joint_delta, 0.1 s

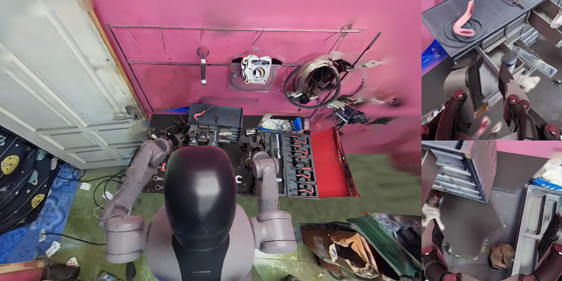R joints -88 -79 93 -126 -76 -3 64, 462 -248 189, 81 11 -57, 14 -99 0, 121. L joints 64 -62 -64 -108 52 -13 -43, 501 57 236, 63 -65 -42, -72 -69 -2, 16. Camera -20 -27 1283, 41 -2 -91, -3 -100 0

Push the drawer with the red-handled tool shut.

L585507499433558572534486
